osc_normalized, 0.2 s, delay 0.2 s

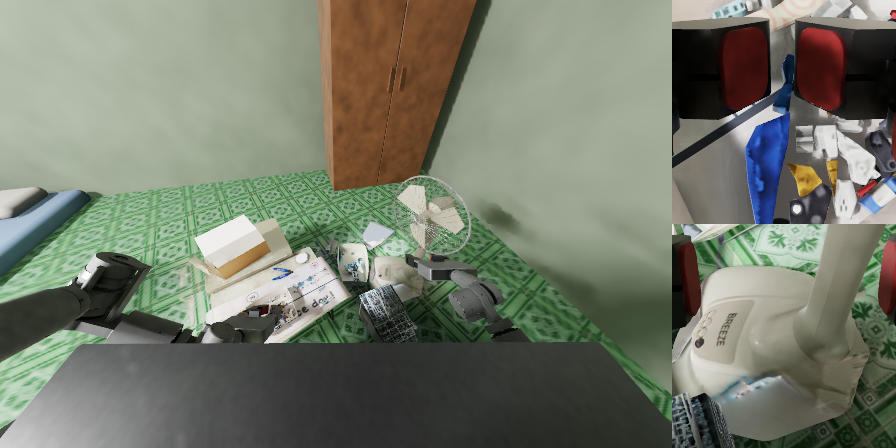R 693 -422 153, 73 -2 -68, -2 -100 2, 106. L 496 329 20, 62 -3 -79, -10 -99 -4, 3. Base. Camera 134 -1 952, 71 1 -70, 0 -100 -1

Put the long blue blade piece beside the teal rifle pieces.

[0.000, 0.000, 0.000, 0.000, 0.000, 0.000, -1.00, 0.000, 0.000, 0.000, 0.000, 0.000, 0.000, 1.00, 0.000, 0.000, 0.000]
